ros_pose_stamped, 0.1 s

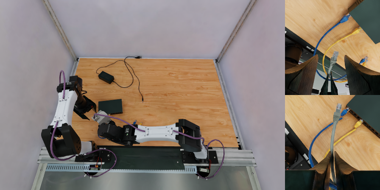R 120 224 129, 51 64 -58, 78 -63 -1, 5. L 199 320 142, 1 1 -100, 80 -60 0, 49. Camera -152 20 963, 51 1 -86, 1 -100 0
right_pose: {position: {x: 0.1199, y: 0.2245, z: 0.1289}, orientation: {x: -0.802, y: -0.382, z: -0.413, w: 0.204}}
right_gripper: {position: 0.0052}
left_pose: {position: {x: 0.1989, y: 0.3203, z: 0.1420}, orientation: {x: -0.894, y: -0.448, z: -0.006, w: 0.001}}
left_gripper: {position: 0.0495}

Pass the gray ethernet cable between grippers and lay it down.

right_pose: {position: {x: 0.1240, y: 0.2338, z: 0.1227}, orientation: {x: -0.788, y: -0.414, z: -0.405, w: 0.210}}
right_gripper: {position: 0.0000}
left_pose: {position: {x: 0.1780, y: 0.3127, z: 0.1476}, orientation: {x: -0.914, y: -0.405, z: 0.007, w: -0.002}}
left_gripper: {position: 0.0492}
